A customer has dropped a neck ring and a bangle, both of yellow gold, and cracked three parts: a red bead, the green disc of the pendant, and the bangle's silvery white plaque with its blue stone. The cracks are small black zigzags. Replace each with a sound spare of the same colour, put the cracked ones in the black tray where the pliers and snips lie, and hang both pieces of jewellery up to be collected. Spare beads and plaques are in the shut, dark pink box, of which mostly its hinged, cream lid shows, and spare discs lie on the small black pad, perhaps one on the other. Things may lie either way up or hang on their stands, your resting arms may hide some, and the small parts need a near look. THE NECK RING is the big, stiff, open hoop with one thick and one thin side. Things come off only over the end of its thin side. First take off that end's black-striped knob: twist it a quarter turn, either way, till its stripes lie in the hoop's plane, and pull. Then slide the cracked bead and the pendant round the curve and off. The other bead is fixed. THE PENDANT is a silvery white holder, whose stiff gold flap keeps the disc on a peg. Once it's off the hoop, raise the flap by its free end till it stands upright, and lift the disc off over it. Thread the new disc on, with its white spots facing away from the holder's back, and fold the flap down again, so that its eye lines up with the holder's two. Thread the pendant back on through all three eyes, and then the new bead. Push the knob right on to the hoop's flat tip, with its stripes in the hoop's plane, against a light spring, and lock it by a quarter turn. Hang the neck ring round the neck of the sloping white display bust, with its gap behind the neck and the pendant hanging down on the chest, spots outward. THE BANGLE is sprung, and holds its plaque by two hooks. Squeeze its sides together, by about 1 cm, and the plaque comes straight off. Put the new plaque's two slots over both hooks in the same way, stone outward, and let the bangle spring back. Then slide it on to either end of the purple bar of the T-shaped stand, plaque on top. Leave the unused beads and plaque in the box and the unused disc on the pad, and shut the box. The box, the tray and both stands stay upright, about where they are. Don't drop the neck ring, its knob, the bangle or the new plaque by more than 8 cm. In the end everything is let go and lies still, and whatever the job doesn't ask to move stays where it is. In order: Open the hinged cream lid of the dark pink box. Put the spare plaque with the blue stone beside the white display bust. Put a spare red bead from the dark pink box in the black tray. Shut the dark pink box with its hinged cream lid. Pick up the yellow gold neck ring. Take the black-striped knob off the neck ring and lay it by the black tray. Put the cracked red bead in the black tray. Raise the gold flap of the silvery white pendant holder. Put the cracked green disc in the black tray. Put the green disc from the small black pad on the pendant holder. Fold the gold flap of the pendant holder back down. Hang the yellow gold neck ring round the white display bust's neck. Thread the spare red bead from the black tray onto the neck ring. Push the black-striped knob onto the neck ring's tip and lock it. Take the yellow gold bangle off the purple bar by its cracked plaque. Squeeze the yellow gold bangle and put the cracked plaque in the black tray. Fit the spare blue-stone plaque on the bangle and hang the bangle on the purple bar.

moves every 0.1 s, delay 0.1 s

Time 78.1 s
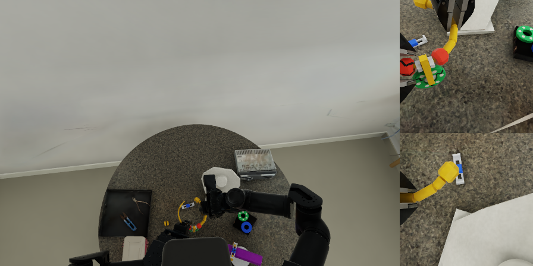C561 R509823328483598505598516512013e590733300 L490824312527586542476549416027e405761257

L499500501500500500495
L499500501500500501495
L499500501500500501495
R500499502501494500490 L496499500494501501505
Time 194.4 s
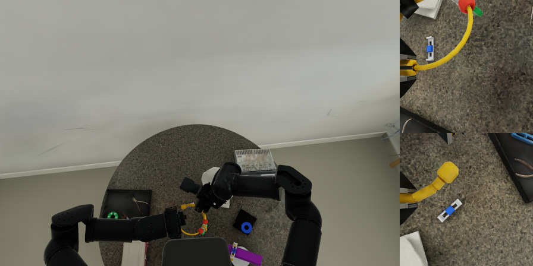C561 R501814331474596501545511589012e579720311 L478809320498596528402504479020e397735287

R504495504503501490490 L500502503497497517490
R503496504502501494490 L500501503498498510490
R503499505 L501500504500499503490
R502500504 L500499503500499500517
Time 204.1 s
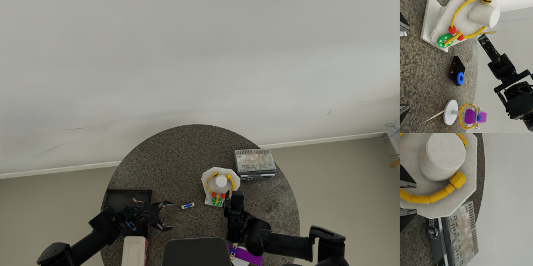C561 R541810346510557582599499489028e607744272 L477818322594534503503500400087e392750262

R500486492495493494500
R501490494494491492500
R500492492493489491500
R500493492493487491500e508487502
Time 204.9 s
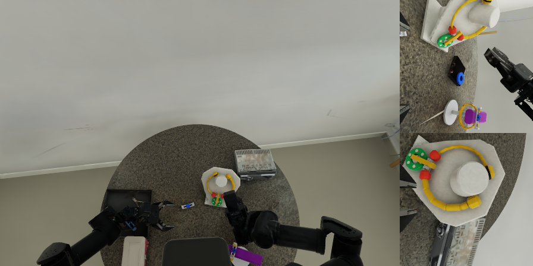C561 R541806337502572569594475523028e614733275 L477818322594534503503500400087e392750262

R499496491491485490500
R500496492492485490500
R499497492493485491500
R498497491492485491500
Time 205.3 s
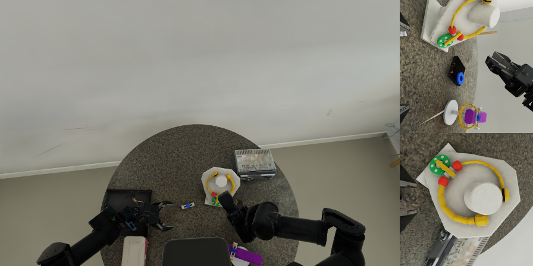C561 R541805332500580560582466545028e614729279 L477818322594534503503500400087e392750262

R498498490492484491500
R498497492493484492500
R500499491492484492500
R500499491492483493500
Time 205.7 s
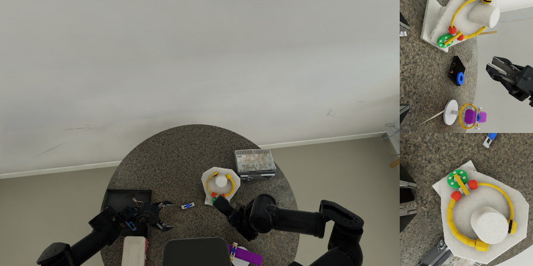C561 R541805327498587549565464567028e612726284 L477818322594534503503500400087e392750262

R499498491493483493500
R499498491493483494500
R498498490493482495500
R499498490493482496500
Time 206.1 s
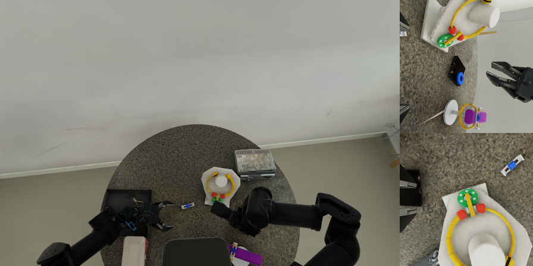C561 R541805323496592538543467584028e609723289 L477818322594534503503500400087e392750262

R499498488493482496500
R499498488493482496500
R499498488493481497500
R500498488493481497500
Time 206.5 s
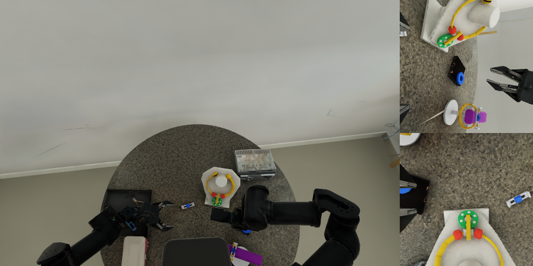C561 R540806318492596526518476595028e608719292 L477818322594534503503500400087e392750262

R501498487493481497500
R501498488493481497500
R501498488493481497500
R502498488493481498500
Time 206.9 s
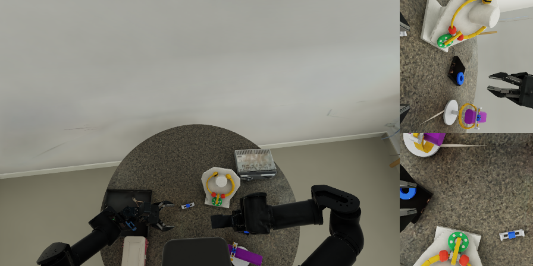C561 R540805313490599513491486599028e608711295 L477818322594534503503500400087e392750262

R502499488493481499500
R503499489494482500500
R503499489494481501500
R503499488494481501500
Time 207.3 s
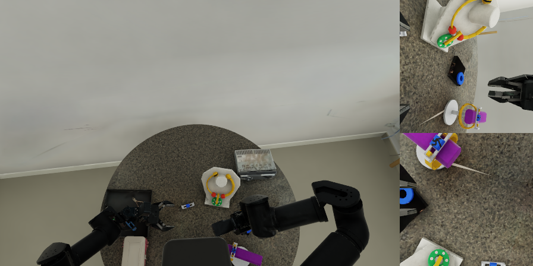C561 R539805308488599501464495593028e608702296 L477818322594534503503500400087e392750262

R505499489494482502500
R504500490494482503500
R505500491494483503500
R504500490494483504500
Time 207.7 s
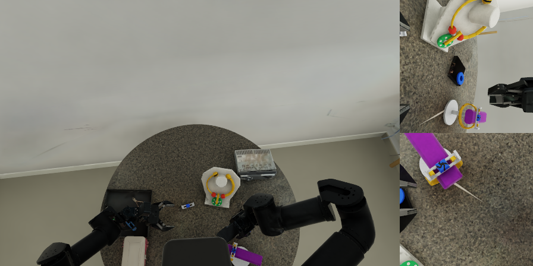C561 R539805303485598488439501580028e610696295 L477818322594534503503500400087e392750262

R503500490494483504500e505499495
R504501490494483504500e504502496
R502501490494483505500
R503501494496491502500
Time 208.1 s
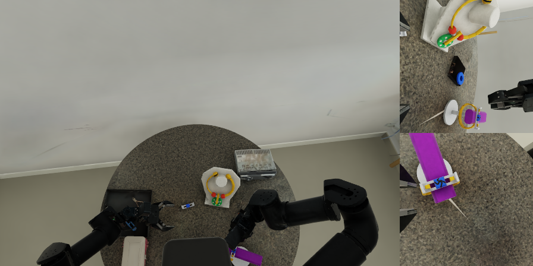C561 R540805298483595476421501561028e611695294 L477818322594534503503500400087e392750262

R503501495497492501500
R501500492496489503500
R501501493496489503500
R502502494496489502500
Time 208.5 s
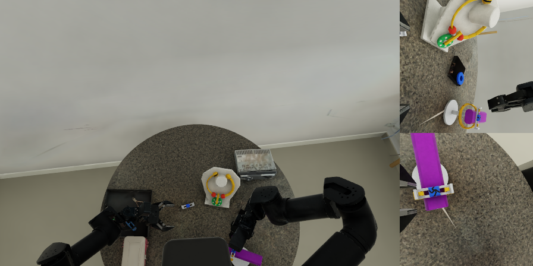C561 R540805296483593468412501548028e609695295 L477818322594534503503500400087e392750262

R502501492496488502500
R502501492496488503500
R501501495497493501500
R501502499
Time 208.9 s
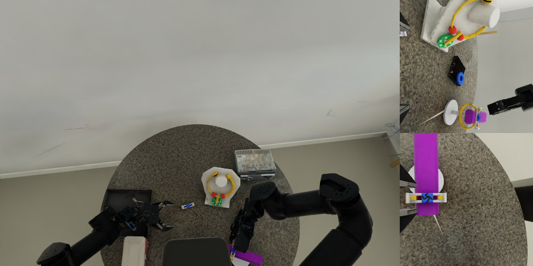C561 R540805293485591461406499534028e607695298 L477818322594534503503500400087e392750262

Re502504498
Re503504497
hold
hold
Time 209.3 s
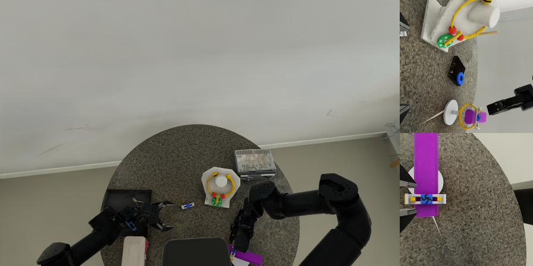C561 R540805293486591460405500533028e607696298 L477818322594534503503500400087e392750262

hold
R497507491
R493513482
R492515479
R495514484
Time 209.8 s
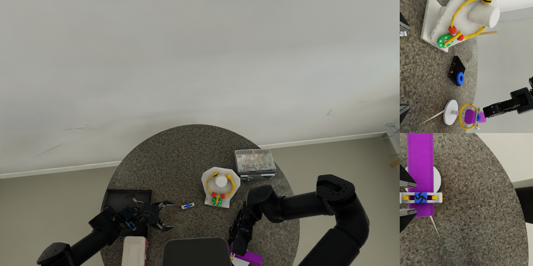C561 R539808290486591461406500533028e606698298 L477818322594534503503500400087e392750262

R498511491
R499508494
R500504497
R500502498
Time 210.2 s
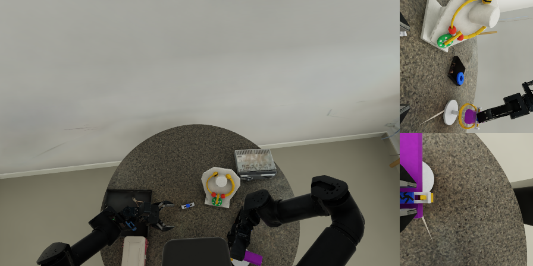C561 R538812287486591460406500533028e605701300 L477818322594534503503500400087e392750262

R500501499500500500472
R500500499500500500472
R501500500500500500483
R501500500500500500485
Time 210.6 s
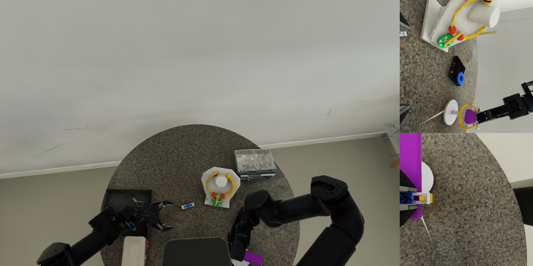C561 R538812286486591460406500533016e605701300 L477818322594534503503500400087e392750262

R500500499500500500485
R500500500500500500485
R499496500
R498491500
R488492504
R479496508
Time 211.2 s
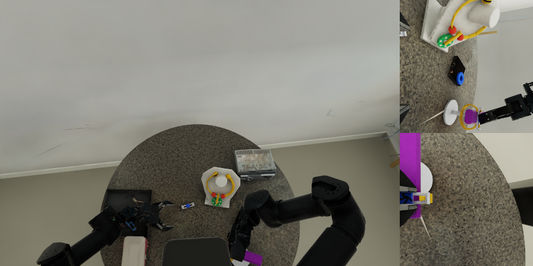C561 R537811286486591460406500533016e605701300 L477818322594534503503500400087e392750262

R473499510e484509512
R473500509e483511512
R468498511 L514505500
R465496513500499501490 L528510501
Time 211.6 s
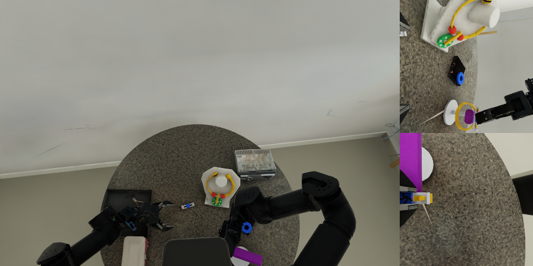C561 R527810290486591460406500534016e599703304 L478818322594534503504500400087e392750262

R468496521501495505490 L527509499
R473497527501491508490 L515506500
R481499525502493507490 L506504501
R481500526502492508490e488510505 L503502500
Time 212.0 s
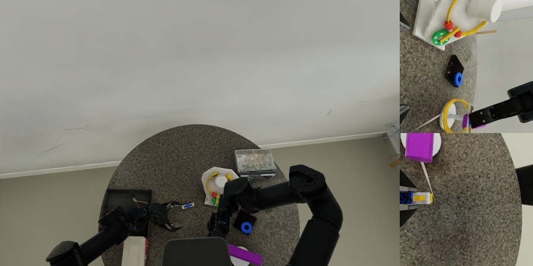C561 R517809298483590460404493526016e591705309 L486821322594534503503500400087e397753264

R480499528501490510490
R484500525501493507490
R484500524502493507490
R483499523501492508490
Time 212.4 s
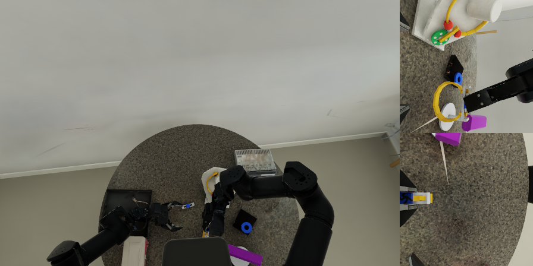C561 R510808308478588459403482514016e585708311 L487821323594534503503500400087e397754264

R484499524501493508490
R490500514501496505490
R491500511501497504490
R491499511500496504490
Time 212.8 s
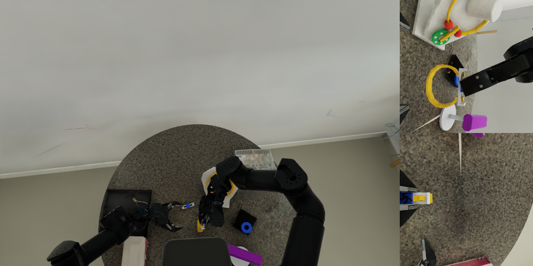C561 R506808315474587458404474505016e579711313 L487821322594534503503500400087e397754264

R490499512500497504490
R491500510501497503490
R493499507501497503490
R493498506500498503490
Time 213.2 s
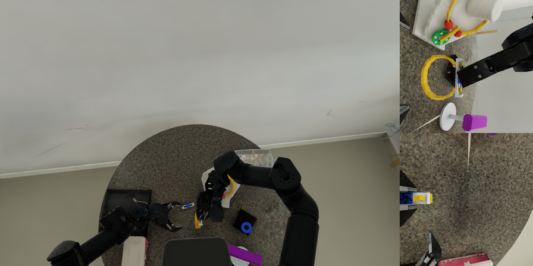C561 R504808319472586458405469500016e575713314 L487821322594534503503500400087e397754264

R494499506500498502490
R494499506500498502490
R494499506500498503490e495508499
R495499504e498508499
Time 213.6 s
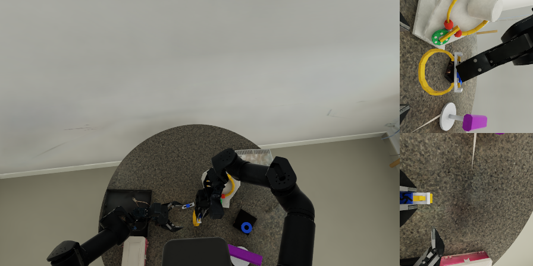C561 R502808322471585457406467497016e572714315 L487821322594534503503500400087e397754264

R496500501
R498499500
hold
R498499500
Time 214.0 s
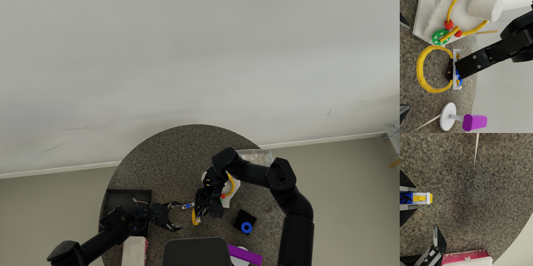C561 R502808323470585457406466497016e571716314 L486821322594534503503500400087e397754264

R498499500
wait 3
L511496500
L519493500
L519492499500501500500
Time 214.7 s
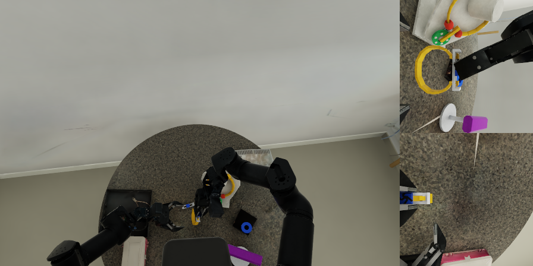C561 R501808323470585457406465497016e571716314 L488821323594535504504499400087e397754264

L517495499
L515497499
L515497499
L511500499
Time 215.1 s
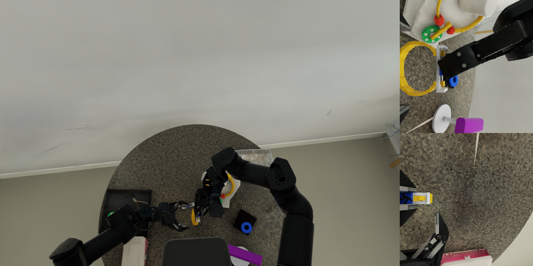C561 R501808323470585457406465497016e571716314 L494819322594535503503499400087e398754265

L510500500
L508502500
L508502500
L505501500
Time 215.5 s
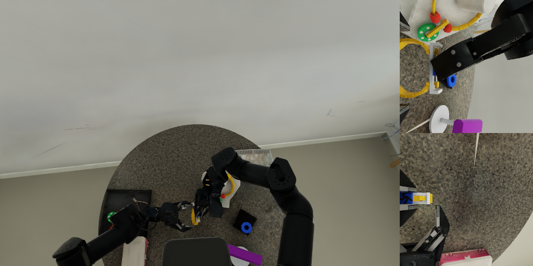C561 R501808323470585457406465497016e571716314 L498820322594535503503499400087e400755266

L505501500
L506501500
L505500500
L503500500
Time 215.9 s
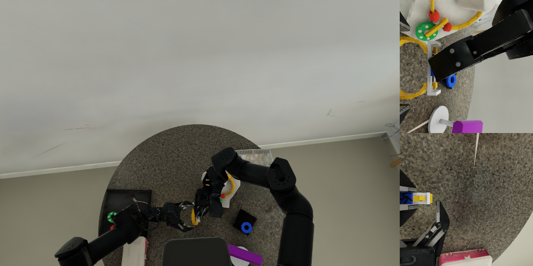C561 R501808323470585457406465497016e571716314 L499820322594535503503499400087e401756266

L501500500500500500460
L501499500500500500460
L501499500500500500460
L501499500500500500460
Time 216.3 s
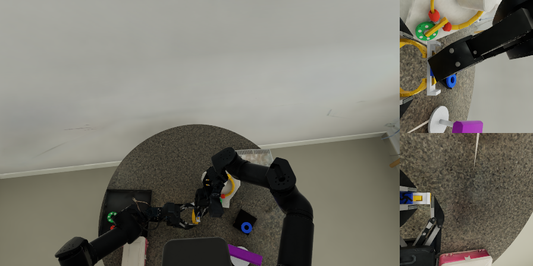C561 R501808323470585457406466497016e571716314 L499820322594535503503499400068e401756266

L501499500500500500460
L501499500500500500460
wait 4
R500500499500500500517
R500500499500500500517
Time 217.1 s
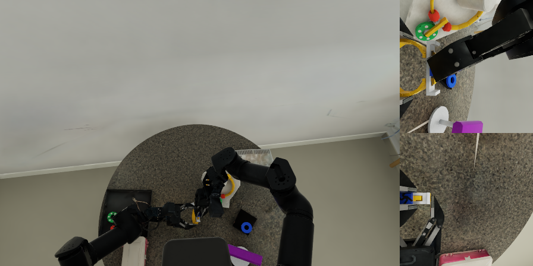C561 R501808323470585457406466497016e571716314 L500820322593535503503499400068e401756266

R500500500500500500515
hold
hold
hold
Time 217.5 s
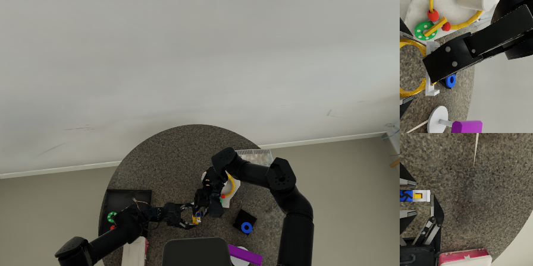C561 R501808322470585456406465497032e571715314 L500820322594535503503499400068e401756266

hold
R504490506
R508479512500501499500
R504486515500509497500 L489502502500501502490
R498499513500515494500 L479503504500501505490
R497507505499514494500 L467505508501500507490
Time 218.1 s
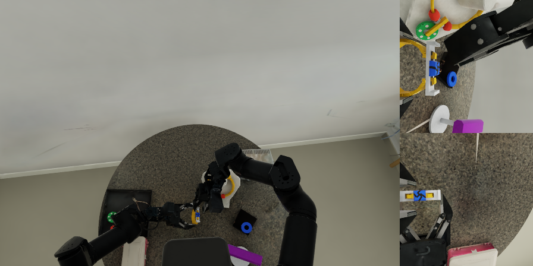C561 R502803327469586459405468505032e573713315 L497821323593537502503499400068e400755266

R496507503499512495500 L464504508501501508490
R496508503499512495500 L462504508500501509490
R498505501499507497500 L476501506501500505490
R498505501499507497500e505505498 L476502506501500505490
